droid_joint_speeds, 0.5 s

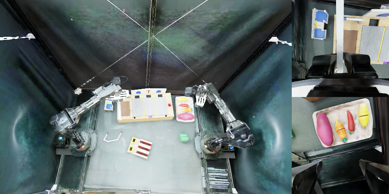R joints -69 -12 16 1 85 -53, 266 -360 210, 0 -1 -100, 97 -25 0, 65. L joints 40 0 -3 6 89 -60, 245 197 237, 12 2 -99, 15 -99 0, 9. Camera -198 29 1249, 43 -2 -90, 2 -100 3

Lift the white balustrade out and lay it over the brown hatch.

[0.00, 0.00, 0.00, 0.00, 0.00, 0.00, 0.00, 0.02, 0.02, 0.35, 0.01, -0.35, -0.08, 1.00]
